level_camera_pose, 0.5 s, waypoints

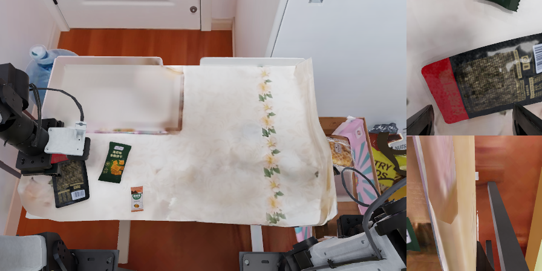R 332 796 92, -1 100 4, -1 4 -100, 4. L -316 653 251, 9 100 0, 5 0 -100, 65. Camera 707, 0 91 42, 100 0 0
R583699273499600504499504400004 L421663313509600500505500400065

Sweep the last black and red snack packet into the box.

R583699273499600504499504400000 L405670308499600499503499400065
